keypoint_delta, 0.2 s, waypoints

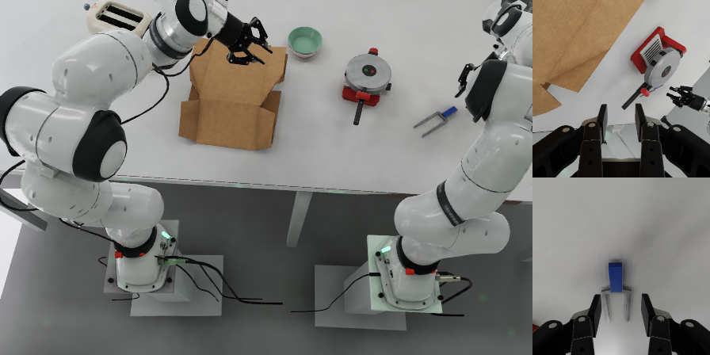R 641 1063 748, -34 91 -24, 54 -2 -84, 45. L 5 893 774, 71 70 -1, 60 -60 54, 33. Camera 1129, 1 91 41, 100 -1 0

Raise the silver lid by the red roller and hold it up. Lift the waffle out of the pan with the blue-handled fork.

R493513499501500501495502508 L527517485508485514511494505
